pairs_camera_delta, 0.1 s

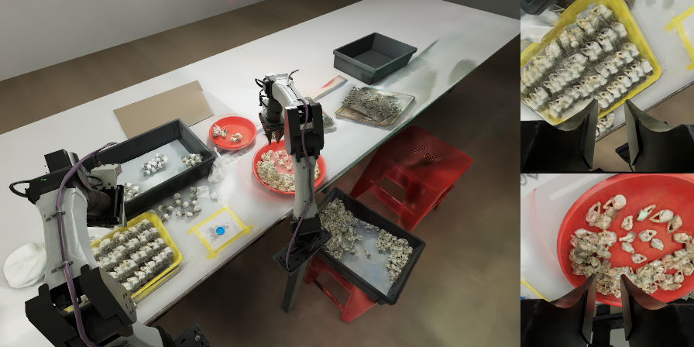R 50 -130 1046, -9 52 85, 95 -20 23, 28. L -384 132 721, 1 27 96, 100 -6 1, 31. Camera 837, 0 -65 -76

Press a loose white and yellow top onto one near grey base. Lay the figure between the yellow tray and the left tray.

R: position x=+15 y=+1 z=+35 rotation rx=-3.9 ry=+5.8 rz=+2.8 grip=-1 | L: position x=+18 y=-8 z=+30 rotation rx=+0.0 ry=+7.6 rz=+5.6 grip=-1
